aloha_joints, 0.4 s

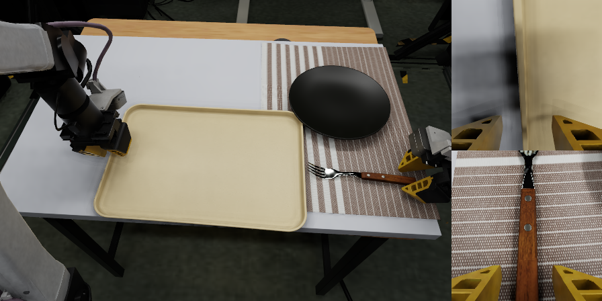R joints -3 102 48 -35 -44 -89, 281 -208 19, 6 70 -72, 100 -6 2, 37. L joints 11 107 67 -52 10 14, 316 348 19, 1 -17 -99, -5 -98 17, 36. Camera -30 90 546, 56 5 -83, 6 -100 -2
[0.196, 1.860, 1.175, -0.916, 0.172, 0.251, 0.38, -0.056, 1.775, 0.845, -0.610, -0.765, -1.557, 0.39]

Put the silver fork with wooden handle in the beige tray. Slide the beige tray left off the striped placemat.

[0.195, 1.865, 1.164, -0.902, 0.173, 0.251, 0.00, -0.046, 1.798, 0.843, -0.591, -0.803, -1.556, 0.00]
